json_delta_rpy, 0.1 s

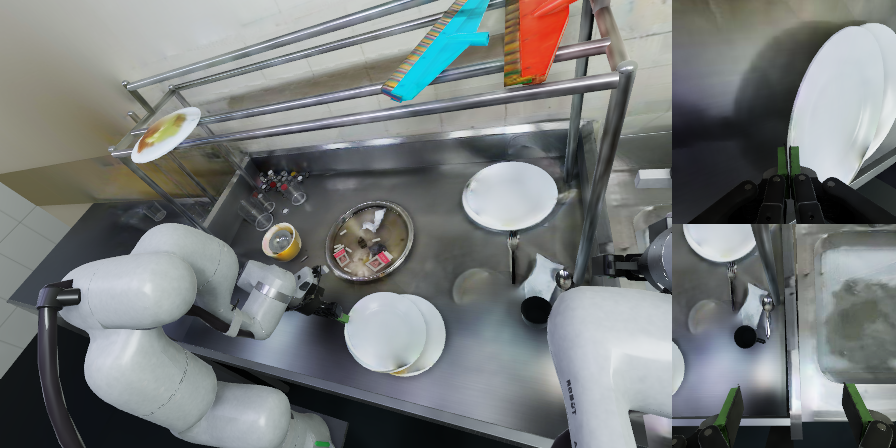R 346 -356 402, 48 1 -88, 2 -100 0, 88. L 339 288 46, 8 -52 -85, -5 -85 52, 4. Camera 0 -205 959, 53 49 -69, 30 -87 -39

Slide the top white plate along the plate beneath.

{"left": {"grip": 0.00}}
